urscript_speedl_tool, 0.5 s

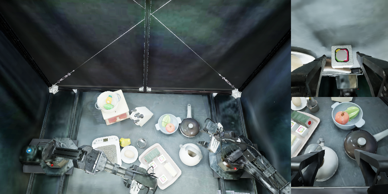R 305 1111 314, -66 70 27, 44 6 90, 59. L -82 1222 131, -56 80 21, -35 0 -94, 54. Camera 1247, 1 90 44, 100 -2 0

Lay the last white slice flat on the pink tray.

speedl(in_tool([0.000, 0.000, 0.000, 0.00, 0.00, 0.00]), a=5) # right
rq_move(0) # right
speedl(in_tool([-0.004, 0.001, -0.005, 0.01, 0.01, 0.01]), a=5) # left
rq_move(255) # left
